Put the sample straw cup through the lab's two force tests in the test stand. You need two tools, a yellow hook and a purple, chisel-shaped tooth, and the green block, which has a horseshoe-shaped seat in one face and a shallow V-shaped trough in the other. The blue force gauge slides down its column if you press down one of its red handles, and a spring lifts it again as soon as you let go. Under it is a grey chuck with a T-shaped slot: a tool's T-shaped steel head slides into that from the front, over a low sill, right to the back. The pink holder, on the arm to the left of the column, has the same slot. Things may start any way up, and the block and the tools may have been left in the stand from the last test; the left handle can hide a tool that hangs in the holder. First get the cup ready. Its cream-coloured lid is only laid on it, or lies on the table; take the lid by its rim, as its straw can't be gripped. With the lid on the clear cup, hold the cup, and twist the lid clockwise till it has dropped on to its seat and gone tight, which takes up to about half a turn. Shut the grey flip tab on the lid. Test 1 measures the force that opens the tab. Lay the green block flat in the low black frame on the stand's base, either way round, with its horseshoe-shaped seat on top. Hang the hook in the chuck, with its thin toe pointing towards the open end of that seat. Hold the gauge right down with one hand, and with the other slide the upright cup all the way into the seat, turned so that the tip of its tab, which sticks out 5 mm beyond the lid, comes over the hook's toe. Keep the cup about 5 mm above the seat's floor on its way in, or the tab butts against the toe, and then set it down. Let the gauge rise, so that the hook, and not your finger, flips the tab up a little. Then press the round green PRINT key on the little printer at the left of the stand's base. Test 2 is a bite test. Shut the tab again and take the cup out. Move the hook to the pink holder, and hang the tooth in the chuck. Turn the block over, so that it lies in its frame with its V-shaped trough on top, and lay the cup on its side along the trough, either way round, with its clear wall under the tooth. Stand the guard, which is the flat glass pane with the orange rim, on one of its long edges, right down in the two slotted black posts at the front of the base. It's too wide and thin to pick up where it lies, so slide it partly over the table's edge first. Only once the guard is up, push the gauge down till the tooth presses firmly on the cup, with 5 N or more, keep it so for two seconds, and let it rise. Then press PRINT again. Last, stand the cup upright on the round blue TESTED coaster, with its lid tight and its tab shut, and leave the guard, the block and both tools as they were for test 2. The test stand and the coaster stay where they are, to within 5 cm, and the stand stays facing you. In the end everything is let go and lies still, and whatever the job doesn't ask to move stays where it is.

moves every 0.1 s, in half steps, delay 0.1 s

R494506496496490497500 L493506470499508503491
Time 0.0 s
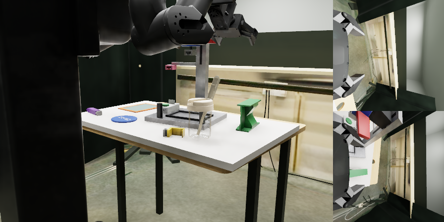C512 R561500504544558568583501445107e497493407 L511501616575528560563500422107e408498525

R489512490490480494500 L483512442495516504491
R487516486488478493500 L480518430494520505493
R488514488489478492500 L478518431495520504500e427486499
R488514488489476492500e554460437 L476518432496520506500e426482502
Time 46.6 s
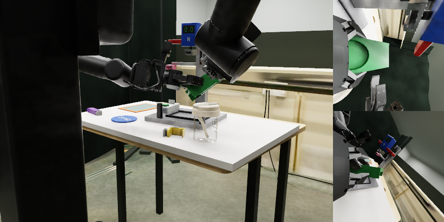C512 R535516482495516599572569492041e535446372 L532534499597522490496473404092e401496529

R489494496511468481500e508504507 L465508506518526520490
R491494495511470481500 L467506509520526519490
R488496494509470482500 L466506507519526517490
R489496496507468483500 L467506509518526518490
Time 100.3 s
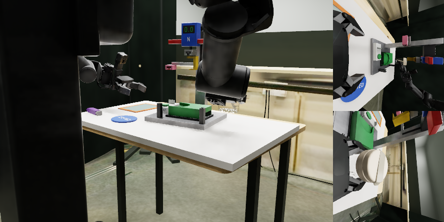C512 R556544494538535586590506458071e523473383 L473549563579535450447499415106e384477553

R554522492498502496490
R566526489497504495490
R544514495
R534514497498502496490
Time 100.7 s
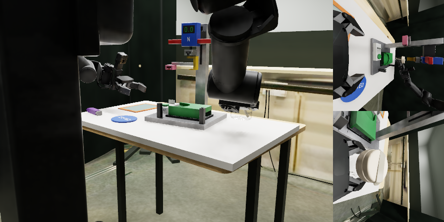C512 R566550492540537584590502456071e524475386 L473549563579535450447499415106e384477553

R532520498
R528518498499502498490
R513516500
R504518503
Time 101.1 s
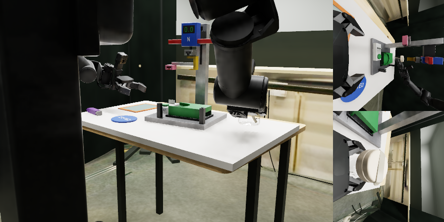C512 R572554491542538582589500455071e524477388 L473549563579535450447499415106e384477553

R497520504
R498514505
R498506505
R497504504
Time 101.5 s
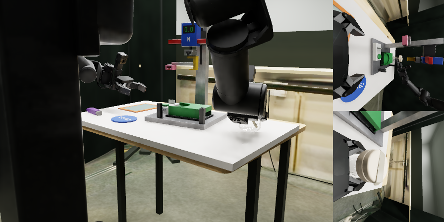C512 R572559491542538582589500454071e523480391 L473549563579535450447499415106e384477553

R497504504
R497504504
R497502504e488510508
R495504504
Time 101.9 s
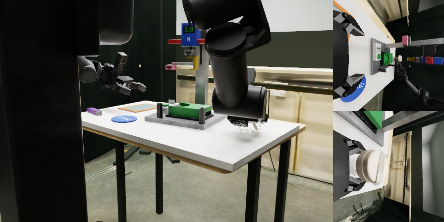C512 R573560491542538583589500455071e522481392 L473549563579535450447499415106e384477553

R498506501
R499506498
R496506497
R496504497
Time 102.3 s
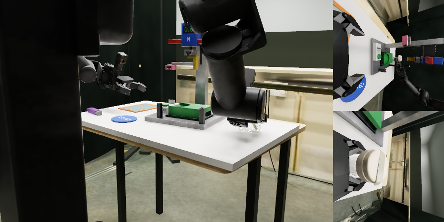C512 R573561492542537583589500455071e521483394 L473549563579535450447499415106e384477553

R496504497
R496506495
R496506495
R496504497
R496504497
R496506495
R496504495
R496504497
R496504497
R496504495
R496504495499500498522
R496504495499500498522
R494502496500498500517
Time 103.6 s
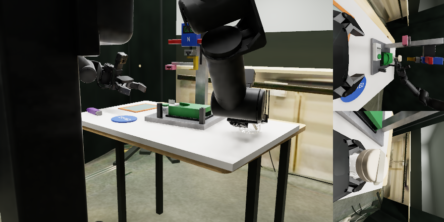C512 R573561491542537583589500455081e521482393 L473549563579535450447499415106e384477553

R496498500500498500505
R490494487
R484488475
R482486467
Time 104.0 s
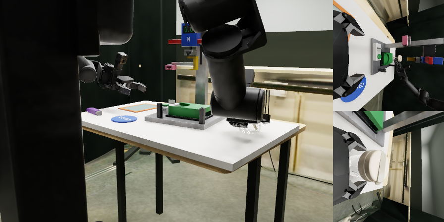C512 R572561490542537583589499455092e521481392 L473549563579535450447499415106e384477553

R482482467
R475476457
R468470447
R466470461503500501500
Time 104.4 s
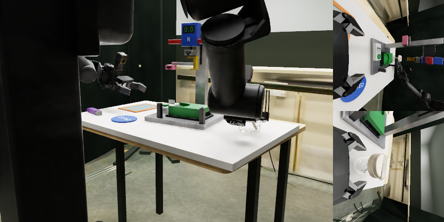C512 R568557482542537583589499455092e520477386 L473549563579535450447499415106e384477553

R469472481504502500500
R462452509507502497500
R451436528511502495500
R437428541513502494500e469490481
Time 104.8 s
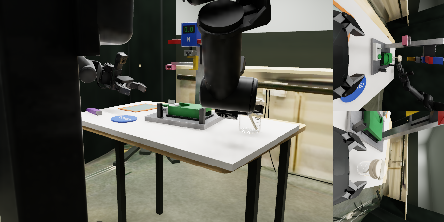C512 R560547481545532584588499453092e517471380 L473549563579535450447499415106e384477553

R430428544511504495500e462496485
R428430550512506497460
R426434553512504497460
R430448549510502498460
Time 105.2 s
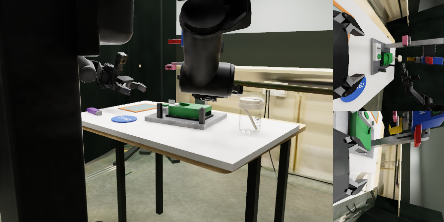C512 R547533491549524584586498450063e511471378 L473549563579535450447499415106e384477553

R438458543508500498476
R446464539506502499488
R446464541506502499495
R445464542508502498500
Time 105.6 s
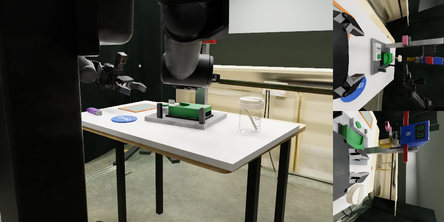C512 R537526498551520584586499449040e506474379 L473549563579535450447499415106e384477553

R447466538506502499500
R464478526
R472480520504500500500
R472482520
